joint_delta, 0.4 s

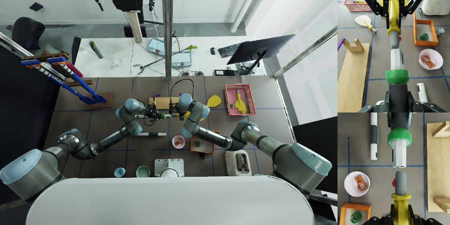R joints 41 -42 106 -117 117 -30, 467 -103 254, -1 1 -100, 100 -3 -1, 26. L joints -44 -124 -100 -119 -133 16, 468 83 230, -2 -51 -86, -100 4 0, 37. Camera 152 -4 1276, 32 0 -95, -2 -100 -1

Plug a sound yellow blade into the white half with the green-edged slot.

R479533479472467521474 L500500500500500500463
